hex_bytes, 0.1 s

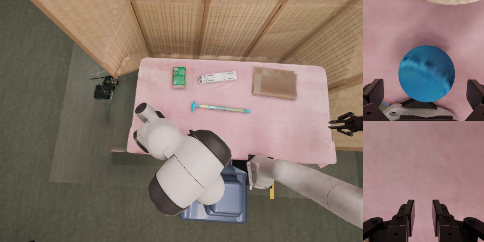R 875 831 93, -25 97 5, -23 0 -97, 20. L -92 964 44, 32 88 -35, 72 1 69, 85. Camera 1023, 0 99 14, 100 0 0

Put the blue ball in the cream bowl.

800800800800800800C2F80280082280080080000B
